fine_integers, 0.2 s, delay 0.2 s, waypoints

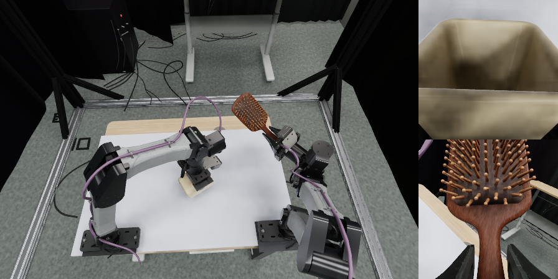R 286 -258 226, 77 63 -2, 60 -73 33, 26. L 182 9 99, -5 7 -100, -85 -52 1, 80. Camera -141 -41 887, 53 -1 -85, -5 -100 -1
28608,-25765,22563,-18148,-10130,-20146,2640,18163,850,9896,-27086,15182,1181,8022

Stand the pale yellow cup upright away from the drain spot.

28617,-25761,22612,-18168,-10178,-20033,1,18138,-4231,13176,-28048,17022,-4133,6582
